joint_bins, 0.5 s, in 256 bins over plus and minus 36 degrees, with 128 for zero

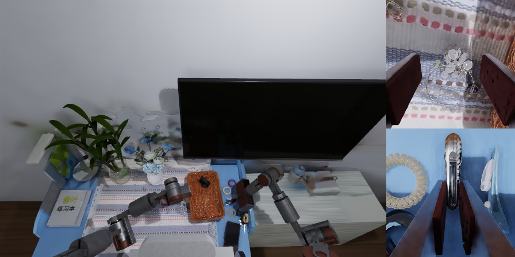R joints 133 -60 -119 -89 66 102 -57, 422 -271 28, 0 38 -93, 100 0 0, 9. L joints -120 -102 155 -93 -19 107 -83, 438 41 51, 12 -9 -99, 17 -98 11, 48. Camera -51 -37 1222, 67 -1 -75, -2 -100 -1

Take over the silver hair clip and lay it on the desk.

126 128 127 130 127 125 126 14 132 125 123 128 134 131 133 145
